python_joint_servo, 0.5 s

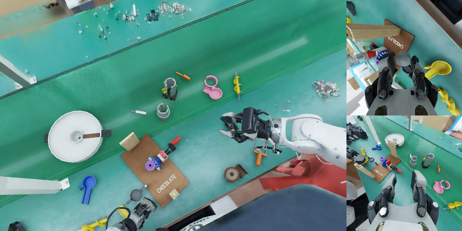R joints 8 20 -31 -131 -34 -23 -5, 322 -227 246, 59 74 -33, 78 -62 0, 40. L joints -14 -35 65 -137 105 -2 -23, 191 116 88, 19 -56 -81, -52 64 -57, 39. Camera 216 4 910, 29 -14 -95, -44 -90 0
right.servo_j([0.141, 0.352, -0.548, -2.284, -0.586, -0.408, -0.080])
right.gripper.move(0.040)
left.servo_j([-0.240, -0.603, 1.138, -2.384, 1.826, -0.031, -0.395])
left.gripper.move(0.039)

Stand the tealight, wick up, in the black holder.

left.servo_j([-0.404, -0.421, 1.239, -2.321, 2.027, 0.185, 0.015])
left.gripper.move(0.000)
